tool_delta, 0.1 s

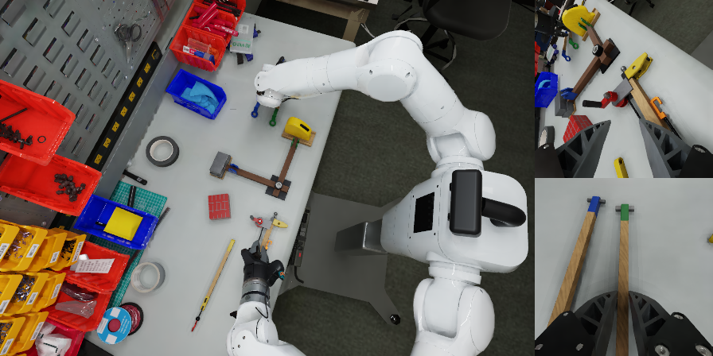R 60 937 592, 16 88 46, 95 -1 -31, 11. L -25 902 35, 1 67 74, 46 66 -60, 31. Camera 966, 0 96 27, 100 0 0

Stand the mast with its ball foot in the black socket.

R500500500500500500489 L502512501481508438499
